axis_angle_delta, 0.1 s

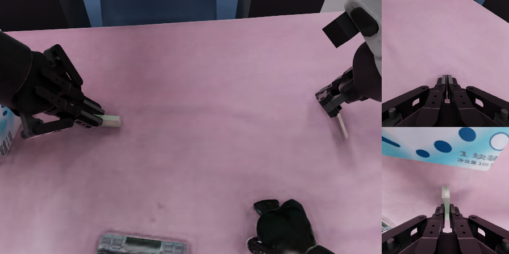R 375 -77 27, 7 64 -76, -99 11 0, 7. L 351 247 26, -27 -21 -94, -63 78 1, 2. Camera 649 48 542, -44 2 -90, 2 100 1

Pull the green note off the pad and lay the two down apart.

right rotation: -0.48 -0.43 0.77 0.1; gripper: 0.3
left position: 0.1 0.0 0.0; gripper: 4.2
